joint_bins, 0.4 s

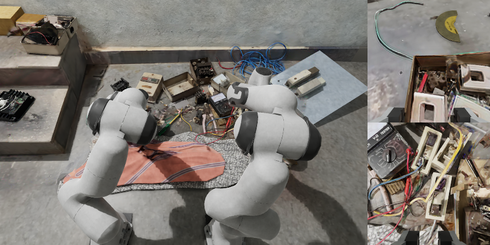R joints -21 11 8 -124 -2 135 43, 541 -387 208, 0 0 -100, -18 -98 0, 17. L joints -39 38 35 -123 12 161 -44, 588 261 60, 16 39 -90, 92 -39 0, 49. Camera -179 -43 1141, 56 -1 -83, 2 -100 3

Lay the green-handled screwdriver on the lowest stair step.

128 128 128 128 128 128 128 61 138 115 118 123 141 131 172 142
